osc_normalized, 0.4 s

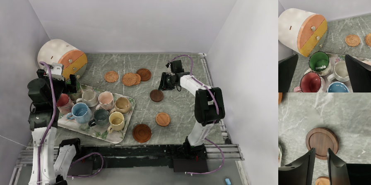R 389 -182 74, 45 33 -83, 8 -94 -34, 22. L 283 320 332, 99 -6 -15, -8 -98 -16, 92. Camera -177 5 958, 51 -4 -86, -2 -100 4

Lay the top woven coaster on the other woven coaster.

[0.077, 0.266, 0.025, 0.307, 0.020, -0.340, 0.55, 0.000, 0.000, 0.000, 0.000, 0.000, 0.000, -0.99]
